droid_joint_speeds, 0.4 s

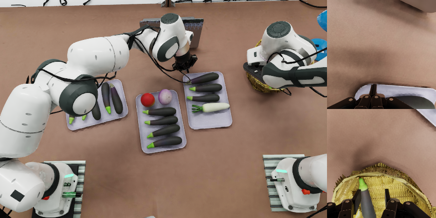R joints 13 2 5 -143 -28 139 -91, 435 -437 120, 2 -29 -96, 75 64 -18, 45. L joints -33 59 -19 -68 0 132 -60, 516 -87 44, -9 -28 -96, 29 -93 24, 0. Camera -28 45 1025, 32 0 -95, -2 -100 0

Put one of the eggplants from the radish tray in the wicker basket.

[-0.08, 0.05, -0.08, 0.01, -0.24, 0.06, -0.17, 0.49, 0.06, 0.03, -0.08, -0.02, 0.01, 0.10, 0.25, 1.00]
